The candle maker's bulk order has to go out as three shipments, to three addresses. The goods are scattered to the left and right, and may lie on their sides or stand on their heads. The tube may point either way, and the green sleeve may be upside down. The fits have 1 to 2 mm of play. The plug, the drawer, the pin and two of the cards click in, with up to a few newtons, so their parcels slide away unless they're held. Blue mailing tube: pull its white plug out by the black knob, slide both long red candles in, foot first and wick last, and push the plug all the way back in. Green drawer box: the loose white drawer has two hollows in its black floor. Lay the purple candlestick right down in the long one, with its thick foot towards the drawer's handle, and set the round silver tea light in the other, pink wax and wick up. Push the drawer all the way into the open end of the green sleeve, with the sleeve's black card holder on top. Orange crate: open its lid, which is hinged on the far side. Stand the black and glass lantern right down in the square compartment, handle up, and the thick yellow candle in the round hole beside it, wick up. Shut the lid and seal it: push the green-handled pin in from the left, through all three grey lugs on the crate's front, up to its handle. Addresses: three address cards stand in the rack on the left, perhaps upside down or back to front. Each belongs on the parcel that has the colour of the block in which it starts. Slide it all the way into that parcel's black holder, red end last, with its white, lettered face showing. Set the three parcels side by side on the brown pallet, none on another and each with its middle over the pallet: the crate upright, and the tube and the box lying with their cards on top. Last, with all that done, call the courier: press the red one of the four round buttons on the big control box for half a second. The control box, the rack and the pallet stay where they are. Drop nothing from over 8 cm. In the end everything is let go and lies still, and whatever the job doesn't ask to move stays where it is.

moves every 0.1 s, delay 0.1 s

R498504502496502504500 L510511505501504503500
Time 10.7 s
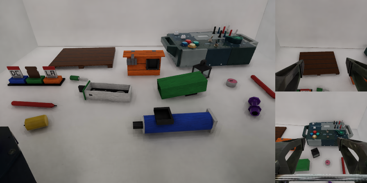C536 R573500352490540591401498489068 L437492355504529596600492498068

R495508503493504508500 L519521510502509506500
R494507504492503509500 L524525511502511508500
R492503507493502508500 L526527511500512508500
R492503509492503509500 L527529512499512507500
R492504510491504508500 L528532512497512507500
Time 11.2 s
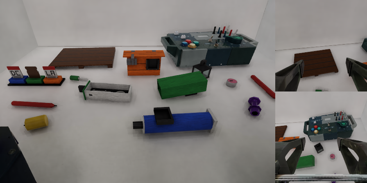C536 R572506354490551585401484499068 L445503360513530595599501486068

R492500508494502505500 L521523508498509505500
R492501509494502505500 L521522508498509504500
R492503510493503506500 L523525510497510504500
R492505511492504507500 L527530511497511504500
R492501508494502505500 L521520508498508503500
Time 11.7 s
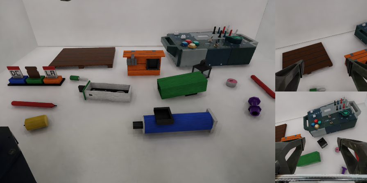C536 R570510356491561579403475507068 L453514364522536591596506474068

R492501509494503504460 L521519509499508502460
R491504511493504505460 L523522512498509502460
R489506512492505505474 L526525514498510502460
R492502510494503504494 L521516510499508501465
R491502510494503503500 L520516510500507500478
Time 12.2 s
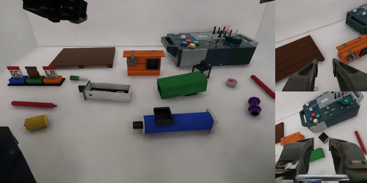C536 R568515360492571570407470519029 L462528368531543585592509462013

R492505511493505504500 L522522512499508500500
R490508512492506504500 L525525513499509500500
R492503509495504503500 L520517510500507500500
R491504510495504502500 L519518510500507499500
R491506512494506503500 L521523511499508499500
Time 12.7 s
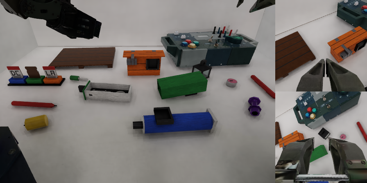C536 R566522363494580560411468533029 L470541373540547579587507452000

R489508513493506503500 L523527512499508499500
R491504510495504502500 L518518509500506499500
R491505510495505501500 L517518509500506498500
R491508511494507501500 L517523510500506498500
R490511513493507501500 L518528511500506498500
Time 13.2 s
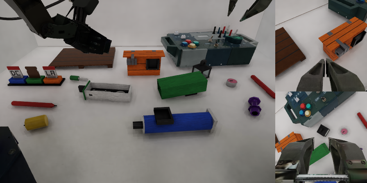C536 R564528367497586551417470547029 L476553376547550573583504444000

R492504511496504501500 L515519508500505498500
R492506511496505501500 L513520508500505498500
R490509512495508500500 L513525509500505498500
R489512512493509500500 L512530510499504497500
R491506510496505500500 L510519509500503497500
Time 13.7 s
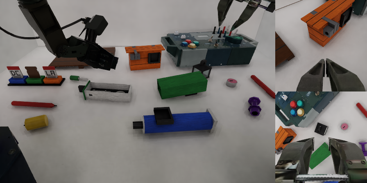C536 R561536371503592539425477562029 L481570380553552567579500438000

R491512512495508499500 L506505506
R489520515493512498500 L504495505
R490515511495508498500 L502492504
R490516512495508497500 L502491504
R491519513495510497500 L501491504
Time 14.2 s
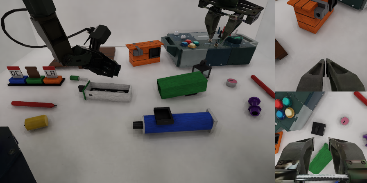C536 R559546374510596527435486575029 L482573380555552566578498437000

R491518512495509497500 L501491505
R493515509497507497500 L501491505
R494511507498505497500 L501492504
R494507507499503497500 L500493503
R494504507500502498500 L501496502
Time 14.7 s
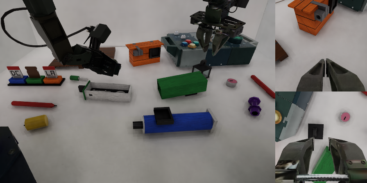C536 R558558376519597515447497585029 L482572381555551566578498437000

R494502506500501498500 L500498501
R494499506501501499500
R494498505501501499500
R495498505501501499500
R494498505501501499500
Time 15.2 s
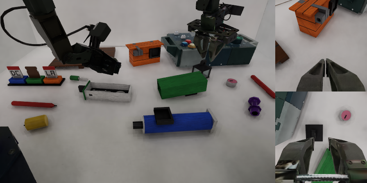C536 R558563377521597511450501587029 L482571381555550567578499437000

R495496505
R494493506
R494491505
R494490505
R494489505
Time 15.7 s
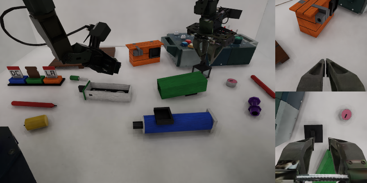C536 R558565377523597509452503588029 L482571381555550567578499437000

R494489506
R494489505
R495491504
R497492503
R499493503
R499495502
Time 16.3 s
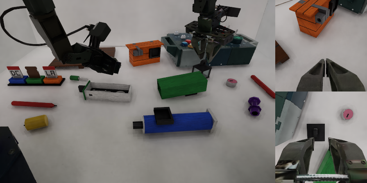C536 R557563378522597511451501587029 L482571381555550567578499437000

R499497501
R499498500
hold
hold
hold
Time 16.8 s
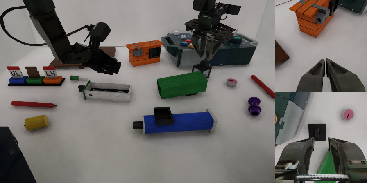C536 R557562378522597512451500587029 L482571381555550567578499437000

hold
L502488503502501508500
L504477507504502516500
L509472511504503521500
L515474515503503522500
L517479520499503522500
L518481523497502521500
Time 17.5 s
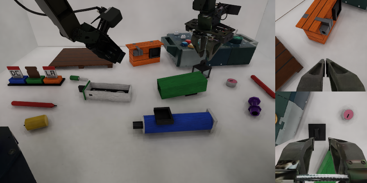C536 R557562378522597512451500587029 L484562387542561568573521436000

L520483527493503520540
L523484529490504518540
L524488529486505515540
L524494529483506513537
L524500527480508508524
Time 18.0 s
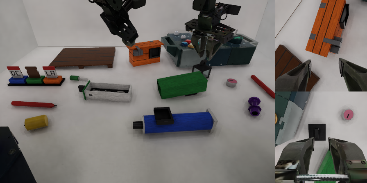C536 R557562378522597512451500587029 L492554401524581554560532426057

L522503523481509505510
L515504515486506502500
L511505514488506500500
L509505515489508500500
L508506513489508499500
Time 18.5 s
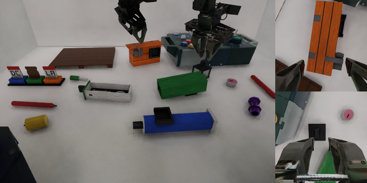C536 R557562378522597512451500587029 L499555409525591532548517414067

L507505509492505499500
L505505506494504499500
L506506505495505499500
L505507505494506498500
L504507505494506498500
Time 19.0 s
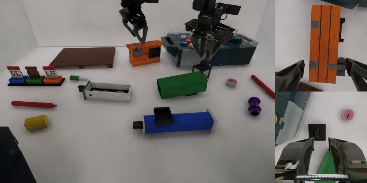C536 R557562378522597512451500587029 L501558411528594520541507409067

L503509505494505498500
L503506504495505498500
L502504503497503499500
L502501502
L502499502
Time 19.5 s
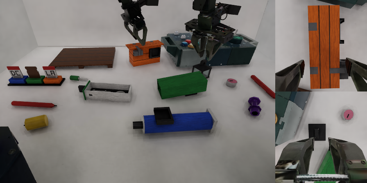C536 R557562378522597512451500587029 L501560413530594512536501407067

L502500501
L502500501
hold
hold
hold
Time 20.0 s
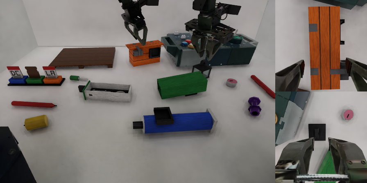C536 R557562378522597512451500587029 L502560413531594512536500407067

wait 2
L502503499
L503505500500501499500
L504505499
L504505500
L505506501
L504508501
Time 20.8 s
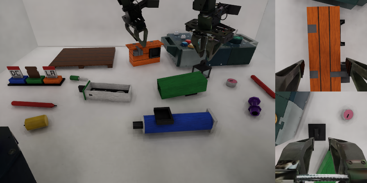C536 R557562378522597512451500587029 L502562413532594512535500406067

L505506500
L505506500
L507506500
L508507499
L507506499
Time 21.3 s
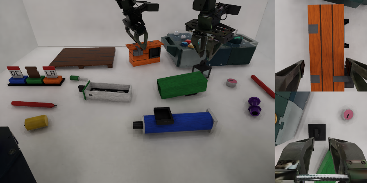C536 R557562378522597512451500587029 L503566414532594512535500406067

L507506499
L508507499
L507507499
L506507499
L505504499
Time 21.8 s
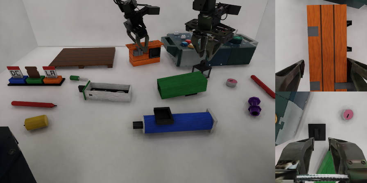C536 R557562378522597512451500587029 L504568414532594512535500406067

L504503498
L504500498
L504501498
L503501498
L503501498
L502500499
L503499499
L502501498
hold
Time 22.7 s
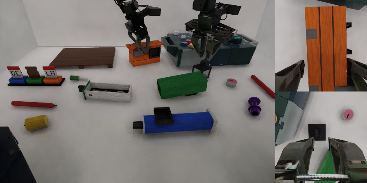C536 R557562378522597512451500587029 L505569414532594512535500406067

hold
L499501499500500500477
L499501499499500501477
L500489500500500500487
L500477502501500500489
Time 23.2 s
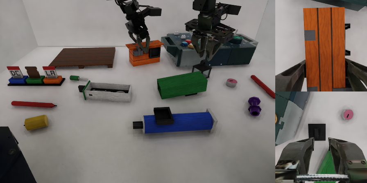C536 R557562378522597512451500587029 L505569414532594512535500406056

L498475488501507500489
L497472475501513499489
L499475480502511499490
L501479478502510498490
L501484471502512498490
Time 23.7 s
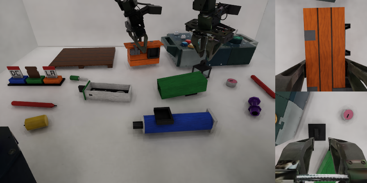C536 R557562378522597512451500587029 L503566405531595505522498402056

L500484472502511498490
L501488476503510498490
L500493480502510498490
L500496483502509498490
L501495487502507498490
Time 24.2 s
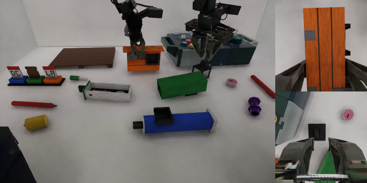C536 R557562378522597512451500587029 L503566394532595500506498400056

L501492492502505498490
L503494496502503498490
L502496500
L502497502
L503496502
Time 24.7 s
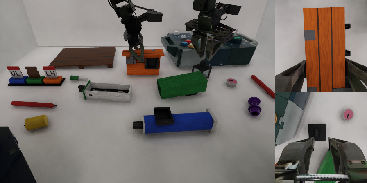C536 R557562378522597512451500587029 L503568391533594499501499400056

L502499501
L502501501
L501504500
L501503499
L501503498
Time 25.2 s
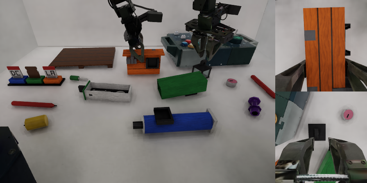C536 R557562378522597512451500587029 L503568392534594501501501400056

L500502499
L501502498
L501502499
L501502498
hold
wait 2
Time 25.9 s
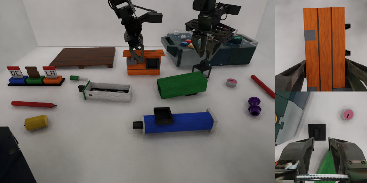C536 R557562378522597512451500587029 L503569391534594501501500400056

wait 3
R497493504499500499500 L499499500500500500514
R495486509 L500498501500500500511
R495488508 L498490501501500500507
R496494505 L496483501
R496499502 L494475501
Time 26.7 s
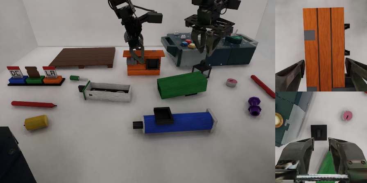C536 R557559380523597511452501587029 L503568391534594500500500400065

R497499502 L492468502
R497499502 L490471502
R497500501 L487476501500498500500
R497501500 L487474503506492501500
R497501501 L489471503512487503500
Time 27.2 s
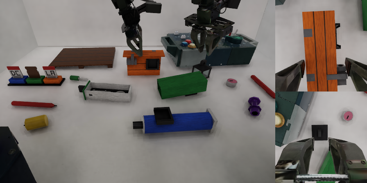C536 R556558380523597511451501587029 L501560390534594500500500400065

R498501500 L491472503517485503500
L492477499518485502500
L492482496518486500500
L489485496518486499500
L487488496518486496460
